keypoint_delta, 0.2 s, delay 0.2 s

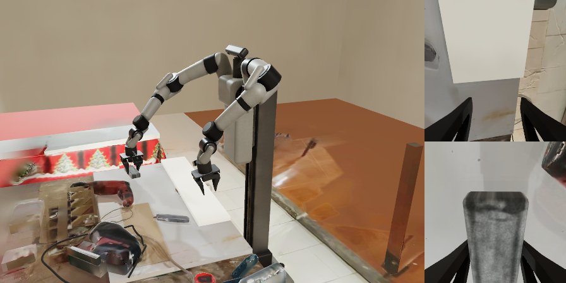R -394 777 1704, 0 100 0, -87 0 -50, 47. L -13 702 1356, 16 98 6, 92 -18 34, 47. Base. Camera 836, 0 34 94, 100 0 0

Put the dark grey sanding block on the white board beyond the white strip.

R466505534496499495504499507 L500500500496501498504499501 B500500500
